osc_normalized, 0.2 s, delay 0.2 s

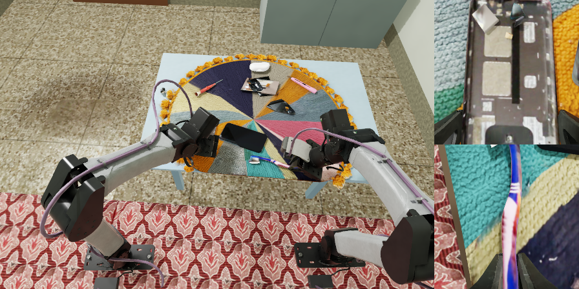R 237 -210 19, 18 47 -87, 95 -31 3, 11. L 327 73 14, 55 -12 -83, -21 -98 0, 74. Camera -119 27 741, 52 -1 -86, -1 -100 0

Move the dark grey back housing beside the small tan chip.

[0.000, 0.000, 0.000, 0.000, 0.000, 0.000, 0.41, -0.006, 0.004, -0.006, 0.000, 0.000, 0.000, -0.99]
